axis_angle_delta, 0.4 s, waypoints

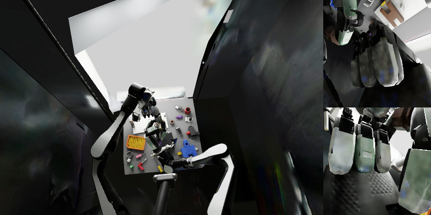R 444 19 247, 94 -18 -28, -30 -82 -49, 18, tips 48 89 68, 52 49 75, 23 78 2, 36 76 -13, 48 75 -28. L 447 30 257, -44 -76 -48, 55 20 -81, 37, tips 30 -107 65, 35 -48 72, 9 -85 -1, 27 -83 -16, 40 -82 -29. Camera 74 8 1189, 43 0 -90, -4 -100 -2

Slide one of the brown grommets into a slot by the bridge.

right position: 0.0 0.0 -0.2; rotation: 0.04 0.95 0.31 0.3; gripper: 0.0; thumb: 0.0 0.0 0.0
left position: -0.1 -0.4 0.0; rotation: -0.51 -0.71 -0.49 0.6; gripper: 0.0; thumb: 0.0 0.5 -0.1; index: 0.0 -0.4 -0.1
